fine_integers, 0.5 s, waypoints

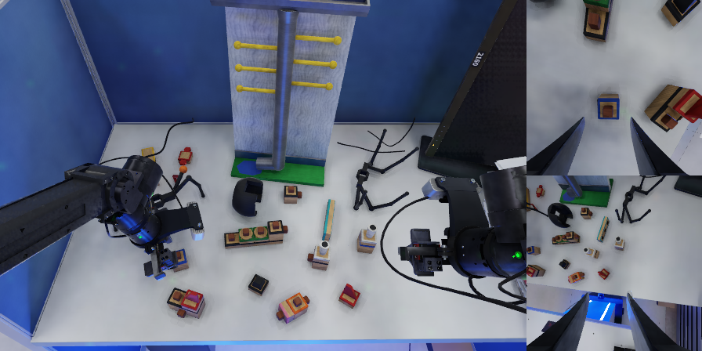R 252 -253 221, 48 18 -86, 6 -98 -18, 49. L 352 170 56, 8 -25 -97, -96 -28 0, 58. Camera -2 2 703, 65 -3 -76, -3 -100 1
25173,-25322,22099,-28587,-130,-7379,4913,35167,16988,5617,23777,-17784,3173,5751

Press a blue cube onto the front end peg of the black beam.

21915,-27427,21464,-29087,-3601,-9073,4968,35186,16991,5616,23767,-17793,3192,5760
